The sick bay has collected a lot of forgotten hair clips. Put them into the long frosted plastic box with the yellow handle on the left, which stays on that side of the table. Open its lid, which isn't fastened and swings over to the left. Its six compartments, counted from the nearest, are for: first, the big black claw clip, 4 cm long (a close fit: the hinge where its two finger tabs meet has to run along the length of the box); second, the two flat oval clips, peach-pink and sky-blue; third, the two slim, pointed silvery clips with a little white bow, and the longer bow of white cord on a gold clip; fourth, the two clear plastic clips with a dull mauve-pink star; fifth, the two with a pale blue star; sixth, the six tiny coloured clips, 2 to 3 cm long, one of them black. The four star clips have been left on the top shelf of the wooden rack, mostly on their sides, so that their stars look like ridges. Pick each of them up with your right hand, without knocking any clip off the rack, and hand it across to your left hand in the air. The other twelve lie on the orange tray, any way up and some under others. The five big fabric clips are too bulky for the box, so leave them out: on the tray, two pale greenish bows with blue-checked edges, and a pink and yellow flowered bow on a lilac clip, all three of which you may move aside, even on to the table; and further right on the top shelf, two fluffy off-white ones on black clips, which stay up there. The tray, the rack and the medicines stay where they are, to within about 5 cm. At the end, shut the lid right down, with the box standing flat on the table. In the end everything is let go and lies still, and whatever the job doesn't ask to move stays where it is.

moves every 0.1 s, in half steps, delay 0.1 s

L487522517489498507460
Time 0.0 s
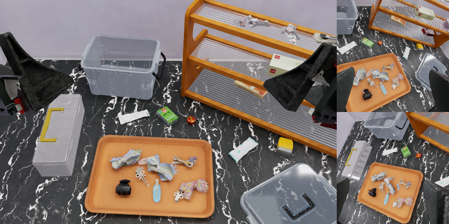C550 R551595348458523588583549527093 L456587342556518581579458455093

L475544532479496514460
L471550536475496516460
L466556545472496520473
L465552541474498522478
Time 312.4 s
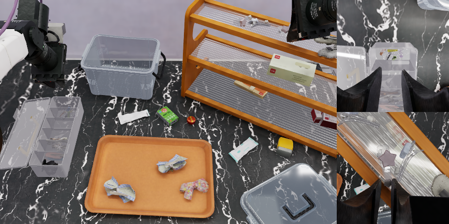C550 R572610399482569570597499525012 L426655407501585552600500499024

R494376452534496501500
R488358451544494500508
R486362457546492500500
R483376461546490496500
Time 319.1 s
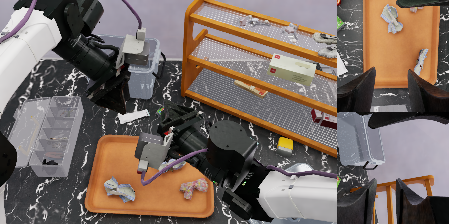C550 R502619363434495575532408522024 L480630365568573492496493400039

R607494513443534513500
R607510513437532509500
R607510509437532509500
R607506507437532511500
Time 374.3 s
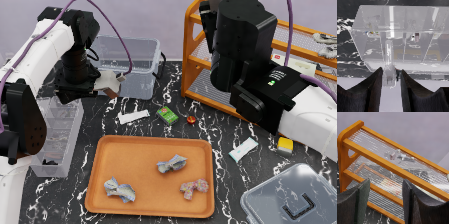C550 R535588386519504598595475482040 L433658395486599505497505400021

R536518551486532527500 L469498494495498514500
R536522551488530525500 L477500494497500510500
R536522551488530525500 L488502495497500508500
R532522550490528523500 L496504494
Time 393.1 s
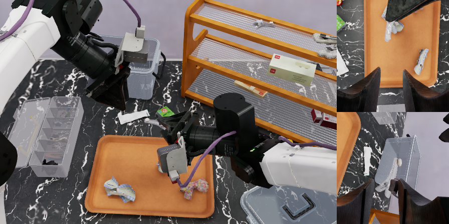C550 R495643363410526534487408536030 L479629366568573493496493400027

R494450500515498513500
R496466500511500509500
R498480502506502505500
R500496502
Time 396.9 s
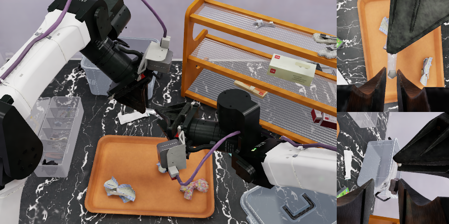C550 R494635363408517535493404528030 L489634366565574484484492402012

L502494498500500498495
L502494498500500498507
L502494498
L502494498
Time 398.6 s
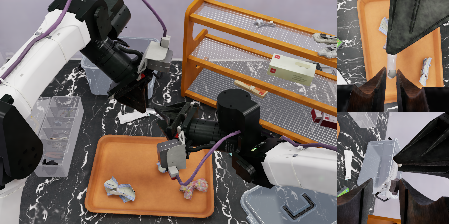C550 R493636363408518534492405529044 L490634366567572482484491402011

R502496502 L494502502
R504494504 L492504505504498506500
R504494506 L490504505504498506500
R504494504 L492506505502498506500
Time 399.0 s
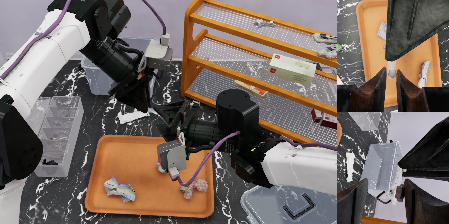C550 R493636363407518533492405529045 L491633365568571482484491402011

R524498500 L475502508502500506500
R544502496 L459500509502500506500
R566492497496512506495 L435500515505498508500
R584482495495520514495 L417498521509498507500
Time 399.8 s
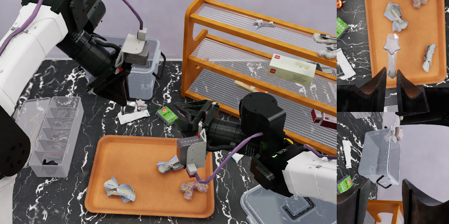C550 R504631363410512542502405532038 L478632369566575488487496401011

R543460517492536529500 L398546524507498536500
R545458516492536529500 L398546526505498536500
R547456516492538531500 L392546527505498536500
R547458514492538531500 L392550527503498538500
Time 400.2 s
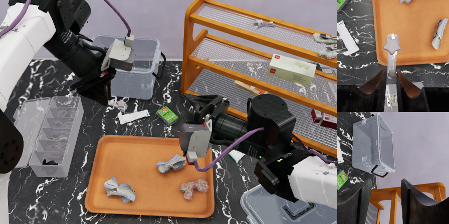C550 R509626366416504554517408535036 L466636374556583494490499400011

R545462512492536531500 L394552525499498538500
R543462511492536531500 L392554525497498538500
R545462510492536531500 L390558527495498539500
R545464510492536531500 L392562527493498539500
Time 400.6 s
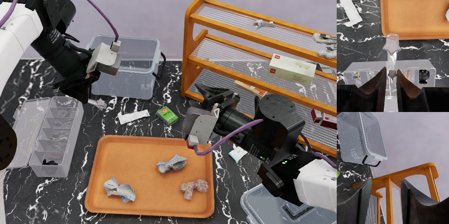C550 R514620368426497568535413534036 L452639378543590500494503400011

R545460510493536533500 L390570529491496539500
R545458510493536533500 L392572531491498539500
R543456511495536533500 L394570531491498537500
R545448512495538533500 L398580530493498537500
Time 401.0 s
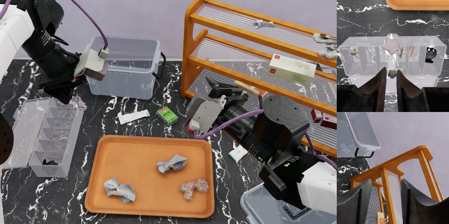C550 R519617370436494577547418532036 L440643381531595500497501400011

R547442514495540535500 L402590532495498535500
R545440514497536532500 L414588527496500530500
R551436514495540537500 L436572521496502522500
R555440516493544539500 L453554516495504516500
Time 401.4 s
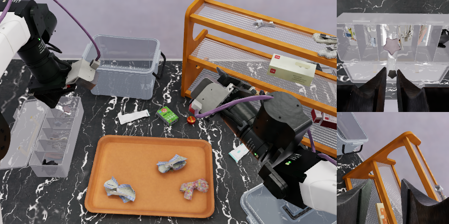C550 R524610373452489587563426525036 L429652384519598501500501400011

R559436515489548541500 L469540511495504512500
R561434515489550543500 L474540504491504511500
R565438515489552543500 L476540500491502509500
R567444515487552543500 L478538498489502509500
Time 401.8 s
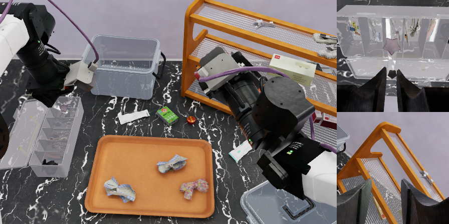C550 R530602376470486594577437515036 L428652386517599504499504400011

R566454517485552543500 L480536498491502507500
R562464521485552541500 L484526497492502505500
R556480526483550541500 L490512497
R555494530481550540500
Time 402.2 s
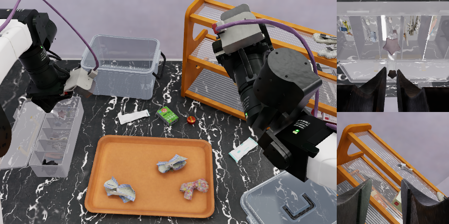C550 R539590379498486599590457496036 L425658386513599499498499400011

R553502534481550540500 L502494500
R555504536483552539500 L504494500
R553510538483550537500 L504494500
R557516540483550536500 L504494500
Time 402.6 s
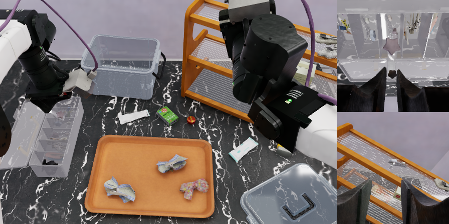C550 R543588385519495598594473480036 L425658386513599499498499400011

R553522538485548533500 L504494500
R549526536484544531500 L504494502
R543532535486542529500 L504494502
R541534533486540525500 L504496502
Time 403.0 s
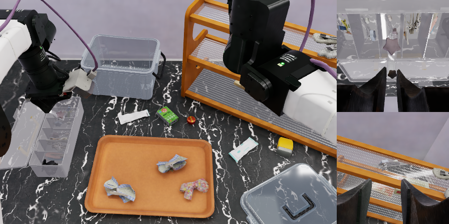C550 R548588391535504593593485466036 L425658386513599499498499400011

R538534529488536523500 L504496502
R536534525488534521500 L502496502
R534530521489532519500 L502496502
R534528519489532517500 L502496502
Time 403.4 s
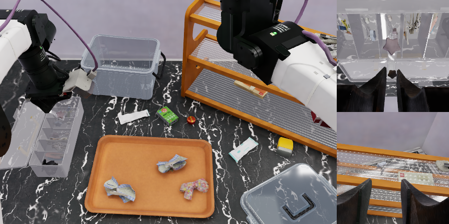C550 R551590398548514587588495452036 L425658386513599499498499400011

R532528518489530515500 L502496502
R533528515489528513500 L502496502
R533530511491526511500 L502496502
R533528509491526509500 L502496502
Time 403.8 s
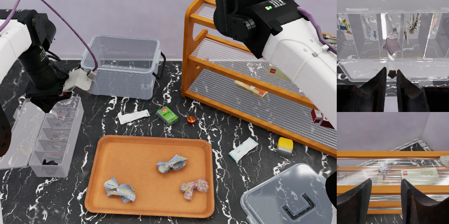C550 R552591402553521582584501445036 L425657386513599499498499400011

R529526510491524507500
R527524512492522505500
R527528510492520503500
R527528510492520501500
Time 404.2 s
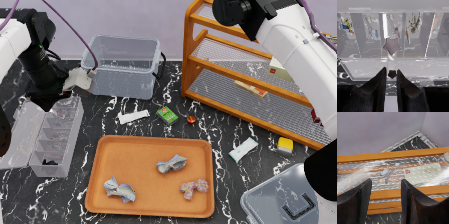C550 R554594406557527577579505439036 L425657386513599500498500400011

R523526516494518500500
R522526520496516498500
R521526512494514496500
R521524510494512495500
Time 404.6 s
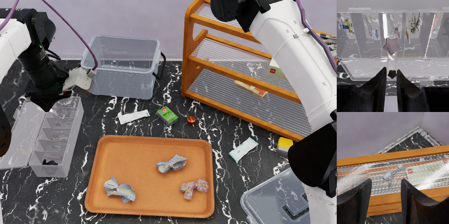C550 R554597410560530575577505436036 L425657386513599500498500400011

R519516511498510494500
R517516511498510494500
R517516513498510494500
R513518517500508494500
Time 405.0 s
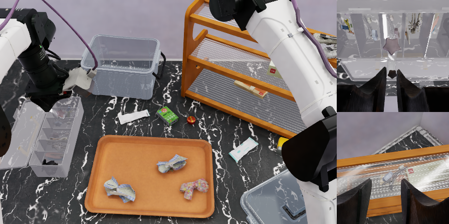C550 R554598411560530574576505436036 L425657386513599500498500400011

R515520517498508494500
R517516511498508494500
R517512509500508496500
R514512505498508494500
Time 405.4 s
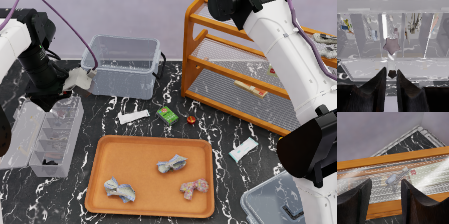C550 R554599413561530573576505435036 L425657386514599499498500400011

R514506503500508496500
R514506501500508496500
R516508501498508494500
R516508499498506494500
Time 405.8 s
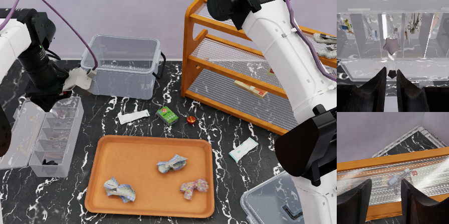C550 R554599414561530574576505435036 L425657386514599499498500400011

R514506499498506496500
R510504497
R504502498
hold
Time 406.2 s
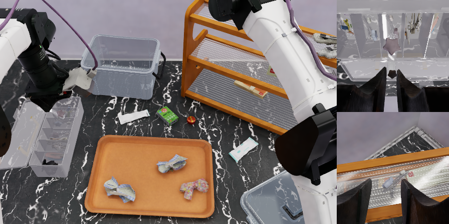C550 R556600414563530572574503433036 L425657386514599499498500400011

hold
hold
R498496500
R498494500
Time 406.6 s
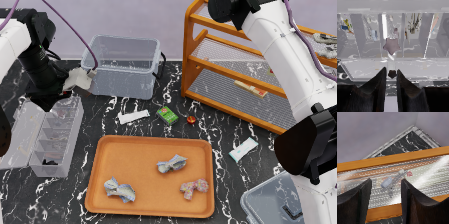C550 R556601414564530571574502433036 L425657386514599499498500400011

R498494500
R498494500
R498496500
hold
R498506500
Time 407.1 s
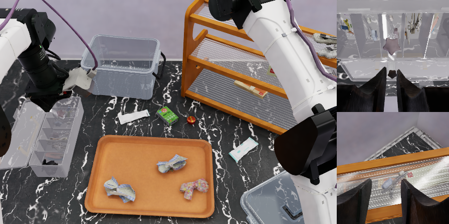C550 R556600414564529571574504433036 L425657386514599499498500400011

R498504500
R500510502
R502514504496500498500
R502518506
R505514508496500498500
R507518507
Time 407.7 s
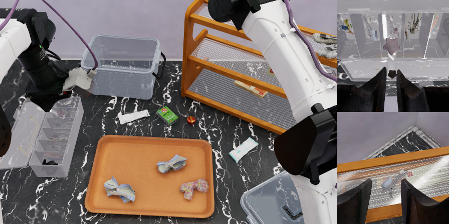C550 R556601414564530571574503433036 L425657386514599499498500400011

R507522509494498498500
R507524507492498499500
R505522508492498499500
R500522506492498501500
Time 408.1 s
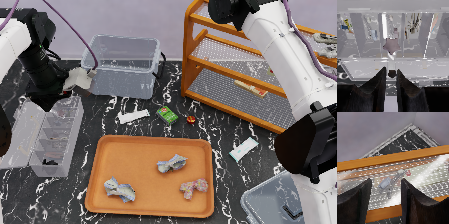C550 R557603414565531570573500432036 L425657386514599499498500400011

R498528506492498499500
R500524504492496501500
R500518502
R500516502
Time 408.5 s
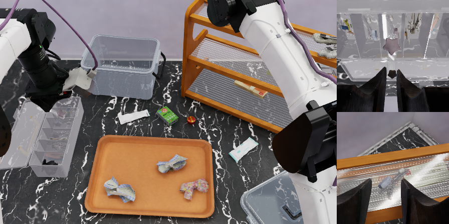C550 R557606415565532569573497432036 L425657386514599499498500400011

R500510502
R500504502502498504500
R500500500504498506500
R502498496502496504500 L500512498
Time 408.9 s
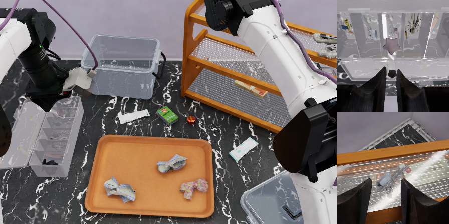C550 R557609415566533568573495432036 L425657386514599499498500400011

R502498496 L500524496
R502500496 L500536494
R502502496 L500542496
R502504496 L498538502
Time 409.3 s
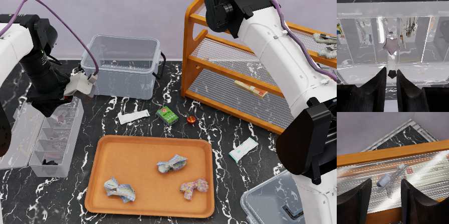C550 R557610416565532569573498432036 L425662384513599495498495400011

R502506494 L498534506508498501500
R502508494 L499530508508498501500
R502512494 L499526510508498501500
R502514494496496500500 L499520510508498499500
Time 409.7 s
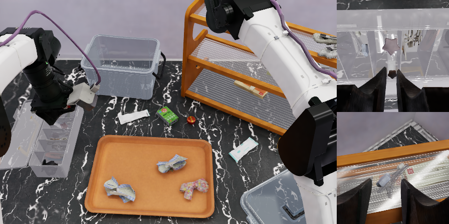C550 R557610416565531569573499432036 L425669384513599496498496400011

R502516494494496500500 L499518510508500499500
R502516494494496500500 L499510508506500502500
R502516494492496501500 L498504506
R502516494492496501495 L498500504504500500514
